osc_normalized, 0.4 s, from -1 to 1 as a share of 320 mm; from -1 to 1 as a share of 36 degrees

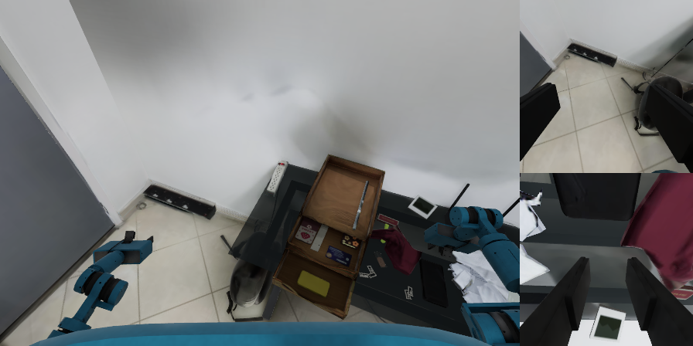R 529 -670 76, 24 -8 -97, 35 94 0, 31. L 534 433 132, 76 4 -65, 3 -100 -2, 72. Base. Camera 61 -1 935, 71 0 -70, -1 -100 0

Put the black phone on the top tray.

[-0.029, -0.053, -0.019, -0.015, -0.005, -0.007, 0.14, 0.000, 0.000, 0.000, 0.000, 0.000, 0.000, -1.00, 0.000, 0.000, -0.005]
